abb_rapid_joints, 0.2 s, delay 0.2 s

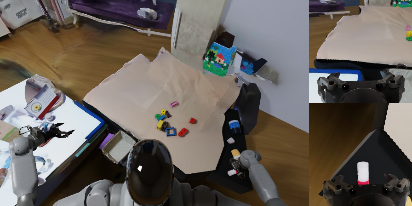R joints -146 16 93 105 -21 16 -64, 237 -568 -26, 2 -7 -100, 94 35 -1, 97. L joints 111 -24 -96 -85 -40 28 68, 422 571 220, 70 -40 -59, -49 -87 0, 97. Camera -92 -14 1265, 57 2 -82, 3 -100 0
T_ROB_R: MoveAbsJ [-146.4,16.3,93.4,105.0,-21.4,15.7,-63.8], vmax, fine, tool0;
T_ROB_R: g_MoveTo 96.6;
T_ROB_L: MoveAbsJ [110.6,-23.9,-96.1,-84.9,-39.7,28.1,67.8], vmax, fine, tool0;
T_ROB_L: g_MoveTo 96.6;

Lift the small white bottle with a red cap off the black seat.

T_ROB_R: MoveAbsJ [-148.0,11.8,87.1,99.9,-23.0,14.4,-55.0], vmax, fine, tool0;
T_ROB_R: g_MoveTo 70.5;
